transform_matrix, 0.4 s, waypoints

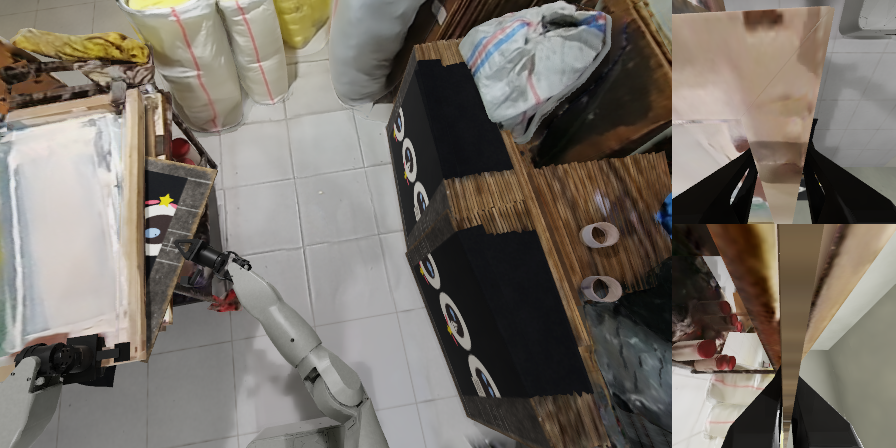R 841 255 734, 55 83 -1, 0 1 100, 6. L 545 429 798, 0 13 -99, -100 0 0, 45. Base. Camera 488 -198 1716, 32 -3 -95, -16 -99 -3
right matrix: -0.832 0.004 0.555 0.841 0.555 0.007 0.832 0.255 0.000 1.000 -0.008 0.734; gripper: 0.006
left matrix: -0.002 -1.000 -0.005 0.545 -0.991 0.002 0.132 0.429 -0.132 0.005 -0.991 0.798; gripper: 0.045
base: 0.000 0.000 0.000

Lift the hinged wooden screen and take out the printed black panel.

right matrix: -0.832 0.003 0.555 0.841 0.555 0.009 0.832 0.255 -0.002 1.000 -0.009 0.734; gripper: 0.000
left matrix: -0.003 -1.000 -0.003 0.548 -0.991 0.003 0.132 0.429 -0.132 0.004 -0.991 0.821; gripper: 0.000
